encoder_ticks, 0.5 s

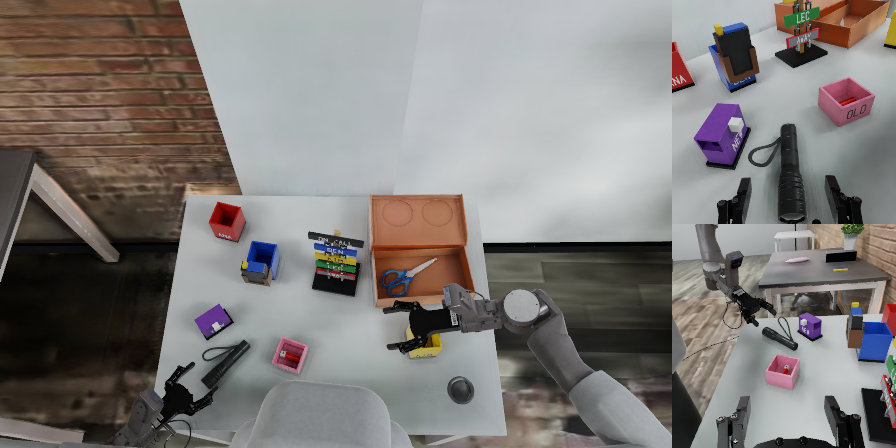R joints 32 81 -55 -108 62 -10 63, 290 -131 191, -9 96 -26, 99 7 -9, 70. L joints 13 104 78 -121 -22 -53 33, 200 278 70, 72 -59 -37, -66 -75 -7, 69. Camera 15 -21 1214, 45 1 -89, 2 -100 0
2414,2964,1421,818,2749,1935,2766,70,2195,3236,2935,667,1802,1443,2423,69

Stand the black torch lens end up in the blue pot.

2414,2964,1421,818,2749,1935,2766,70,2195,3219,2933,687,1802,1448,2417,68
